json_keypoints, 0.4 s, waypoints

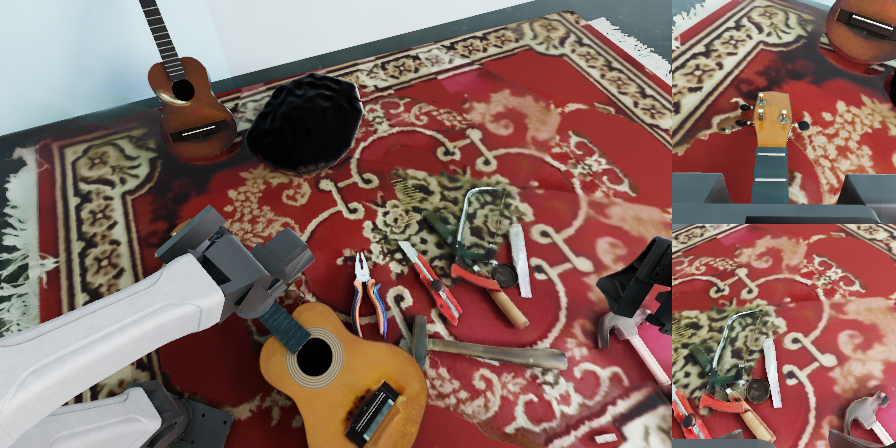R 337 -304 231, 74 2 -67, 1 -100 -2, 74. L 261 287 103, 40 70 -59, 89 -45 8, 27. Camera 124 53 654, 44 12 -89, 27 -96 0
{"right": {"points": [248.6, -306.4, 311.4, 336.9, -256.6, 231.8, 338.1, -350.5, 229.8]}, "left": {"points": [212.4, 203.6, 174.6, 281.8, 276.7, 105.4, 240.2, 297.6, 101.5]}}

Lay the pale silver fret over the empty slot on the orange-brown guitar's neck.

{"right": {"points": [248.6, -306.4, 311.2, 336.8, -256.5, 231.6, 338.0, -350.5, 229.5]}, "left": {"points": [208.1, 208.7, 161.1, 272.0, 285.0, 90.5, 232.4, 304.5, 89.6]}}
